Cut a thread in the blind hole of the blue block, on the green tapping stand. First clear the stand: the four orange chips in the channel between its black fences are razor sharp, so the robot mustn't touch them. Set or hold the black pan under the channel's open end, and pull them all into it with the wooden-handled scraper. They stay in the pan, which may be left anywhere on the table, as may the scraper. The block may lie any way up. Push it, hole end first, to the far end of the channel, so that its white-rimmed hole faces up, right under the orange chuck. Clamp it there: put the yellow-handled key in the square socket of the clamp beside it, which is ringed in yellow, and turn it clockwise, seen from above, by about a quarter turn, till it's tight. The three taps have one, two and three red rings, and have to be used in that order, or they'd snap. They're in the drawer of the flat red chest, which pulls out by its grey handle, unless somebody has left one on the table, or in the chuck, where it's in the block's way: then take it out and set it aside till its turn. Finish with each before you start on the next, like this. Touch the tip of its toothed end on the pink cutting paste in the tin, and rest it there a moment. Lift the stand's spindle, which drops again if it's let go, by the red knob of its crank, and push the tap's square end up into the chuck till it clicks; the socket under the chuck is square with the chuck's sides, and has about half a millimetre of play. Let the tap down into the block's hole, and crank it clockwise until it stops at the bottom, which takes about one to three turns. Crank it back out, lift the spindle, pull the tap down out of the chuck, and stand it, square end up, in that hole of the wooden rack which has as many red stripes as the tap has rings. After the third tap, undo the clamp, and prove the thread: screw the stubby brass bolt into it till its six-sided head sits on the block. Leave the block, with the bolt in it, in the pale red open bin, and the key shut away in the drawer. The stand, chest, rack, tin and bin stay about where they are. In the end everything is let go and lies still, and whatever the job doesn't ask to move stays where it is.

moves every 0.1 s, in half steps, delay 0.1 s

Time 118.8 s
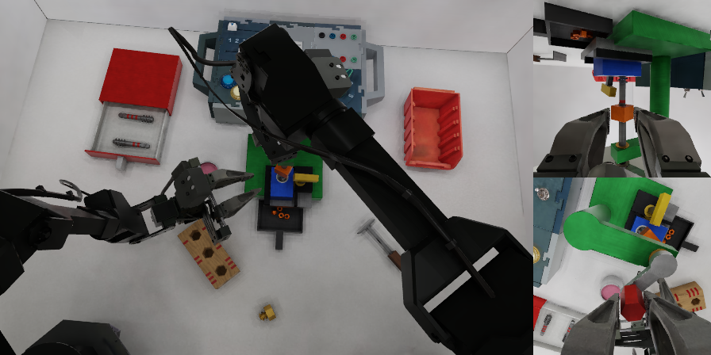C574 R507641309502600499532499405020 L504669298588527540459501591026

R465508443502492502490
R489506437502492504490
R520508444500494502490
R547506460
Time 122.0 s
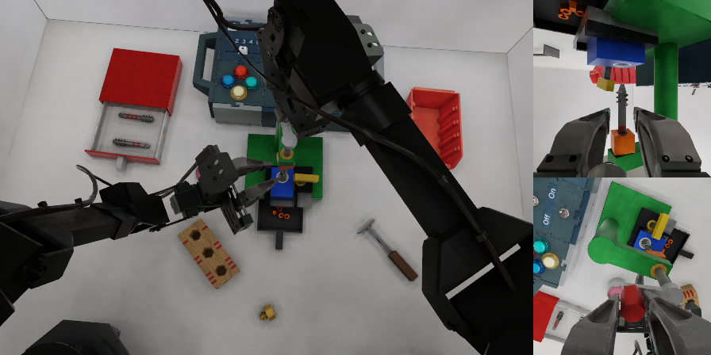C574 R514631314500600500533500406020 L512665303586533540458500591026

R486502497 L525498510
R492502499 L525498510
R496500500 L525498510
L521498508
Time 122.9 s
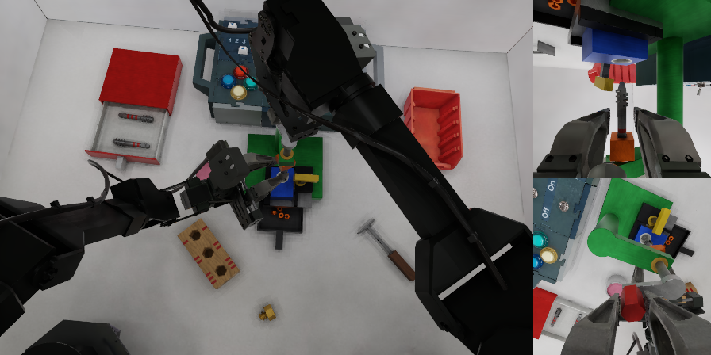C574 R512631314500600500535500406020 L516665304586533540458500591026

L508500501
hold
hold
hold
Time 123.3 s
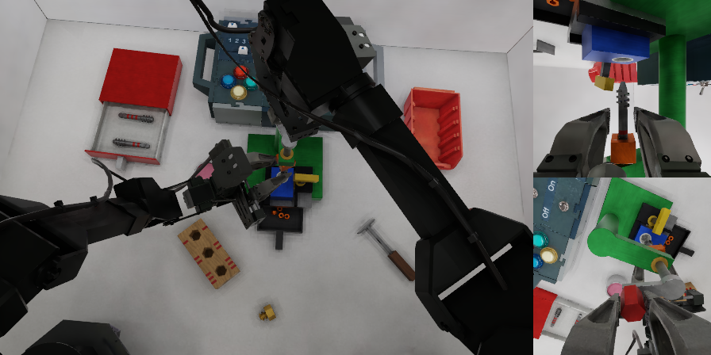C574 R512631314500600500535500406020 L517665305586532539458500591026

hold
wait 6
L500498500500500500474
L500500500500500500474
L498500500500500500486
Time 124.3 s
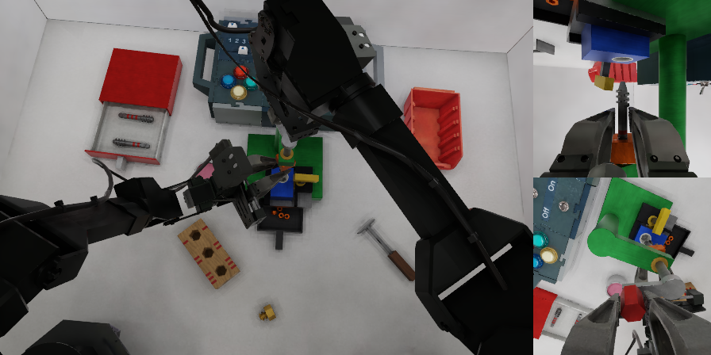C574 R512631314500600500535500406020 L517665305586532539458500591012

L498500500500500500491
L500500500500500500491
L498500500500500500491
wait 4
L498506500
L498514500
L498518498
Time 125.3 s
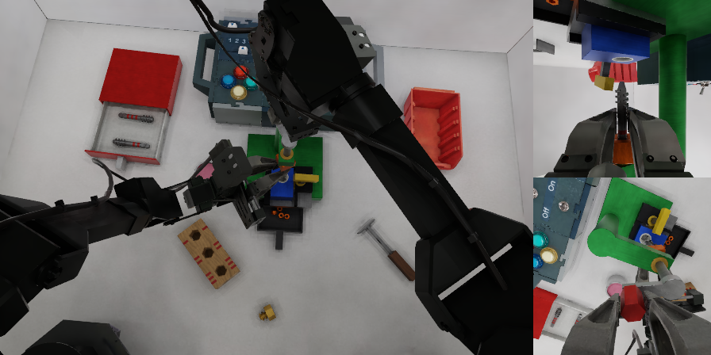C574 R512631314500600500535500406020 L517665305586532539458501591010

L496524498
L496520500
L496522498
L496518500
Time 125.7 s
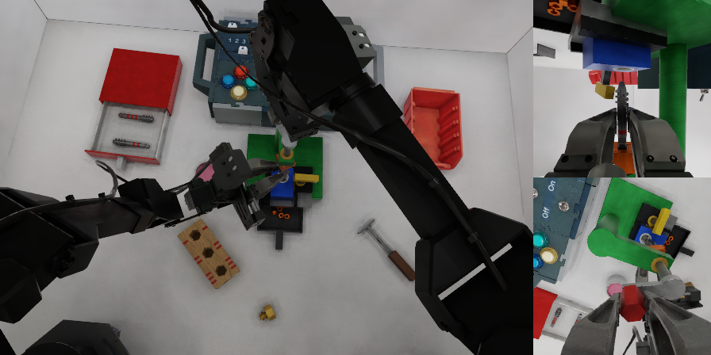C574 R512631314500600500535500406020 L517668304586532539458501591010

L496512500
L496504504
L496502504
L496502504
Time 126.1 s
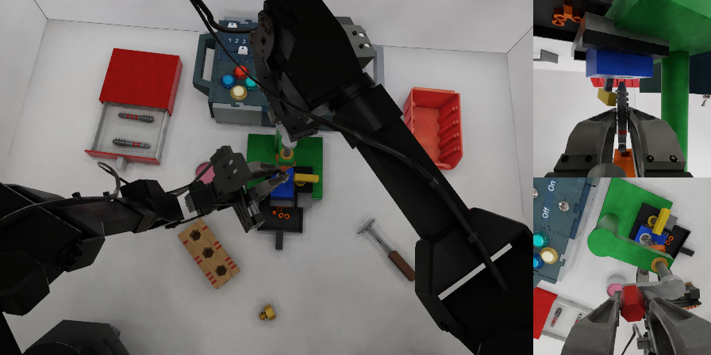C574 R512631314500600500535500406020 L517670304587532538459501591010

L496500504
L496502502
L496502502
hold
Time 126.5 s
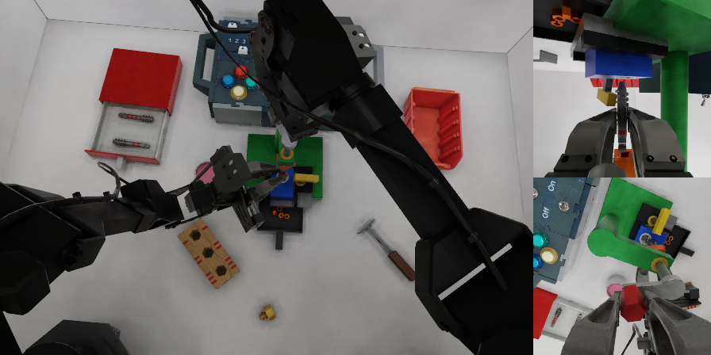C574 R512631314500600500535500406020 L517670304586532539459501591010

hold
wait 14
L475500488
L448500476
L433498471
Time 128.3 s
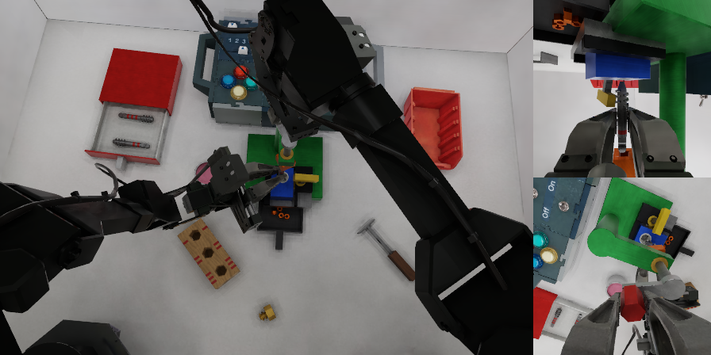C574 R512631314500600500535500406020 L515671303586532539459500591010

L427492468
L425492464
L433490463
L434492459
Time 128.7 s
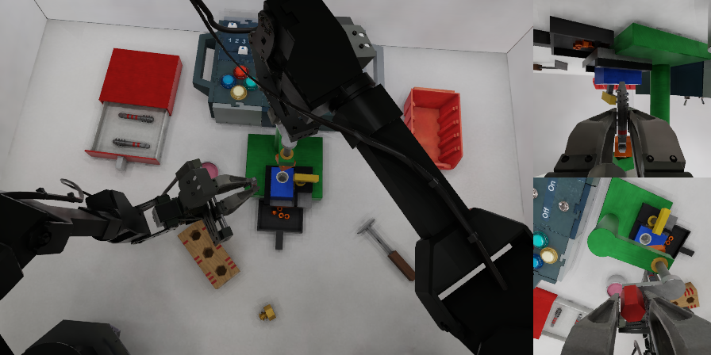C574 R512631314500600500535500406020 L502671298586533539458501591010

L434494455
L434498455
L436500455
L440502451
